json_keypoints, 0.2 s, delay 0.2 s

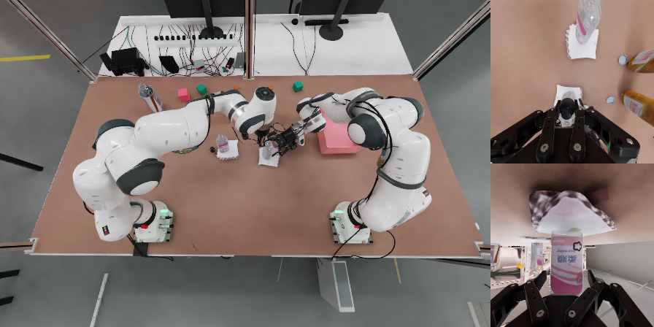R 350 -95 102, -51 84 -18, -85 -52 -1, 89. L 353 -49 194, 0 0 -100, 100 5 0, 33. Camera -96 14 1051, 36 1 -93, 0 -100 -1
{"right": {"points": [411.3, -195.8, 123.9, 396.5, -66.6, 102.8, 303.6, -123.2, 101.8]}, "left": {"points": [353.8, -49.1, 314.4, 379.7, -48.0, 194.3, 327.2, -50.5, 194.4]}}

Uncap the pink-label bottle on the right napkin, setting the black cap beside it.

{"right": {"points": [436.4, -240.6, 140.3, 420.9, -111.4, 120.0, 328.4, -168.3, 119.4]}, "left": {"points": [350.2, -28.9, 259.4, 360.0, -28.2, 139.4, 339.9, -29.1, 139.5]}}
